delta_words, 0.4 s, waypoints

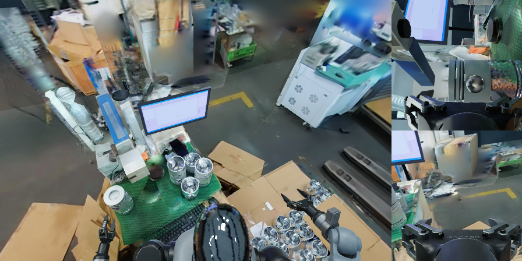R 491 978 376, -33 43 84, 95 14 30, 103. L -447 1067 273, -3 0 100, 0 100 0, 103. Camera 1234, 0 78 63, 100 0 0

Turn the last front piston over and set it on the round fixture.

R left 111 up 27 away 106 tipaway 9 ccw 1 tipleft 23 L right 0 tipaway 0 open 1
